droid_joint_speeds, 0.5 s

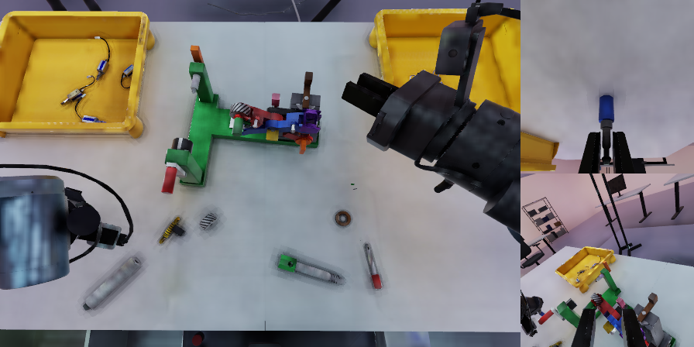R joints -13 -71 26 -131 27 3 11, 355 -118 286, 64 73 -23, 63 -68 -38, 22. L joints -43 74 -75 -120 25 83 115, 208 389 51, 13 48 -87, -97 24 0, 8. Camera 143 3 602, 29 0 -96, 1 -100 0

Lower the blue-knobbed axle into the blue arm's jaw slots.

[0.36, -0.39, -0.21, 0.02, 0.44, -0.73, -0.77, 0.54, 0.00, 0.00, 0.00, 0.00, 0.00, 0.00, 0.00, 1.00]
